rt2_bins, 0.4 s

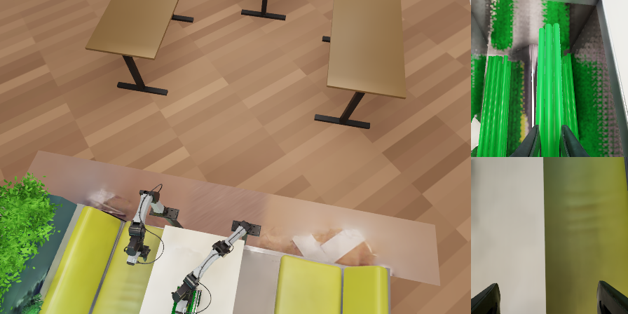R 356 -289 569, 57 0 -82, 0 -100 0, 68. L 572 6 422, 68 -13 -72, -2 -99 16, 16. Camera 407 311 2421, -41 -8 -91, -19 98 0

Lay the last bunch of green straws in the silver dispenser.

0 128 128 128 128 128 128 78 127 128 114 129 129 128 216
